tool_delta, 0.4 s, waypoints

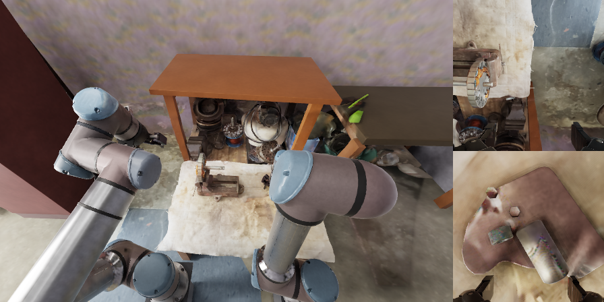R 251 895 539, -1 100 0, 69 1 -72, 88. L -292 473 496, 0 87 49, -100 -1 1, 87. Camera 895, -1 71 70, 100 1 0

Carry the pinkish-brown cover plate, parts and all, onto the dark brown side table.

R502504500500500491499 L500500500500500500501
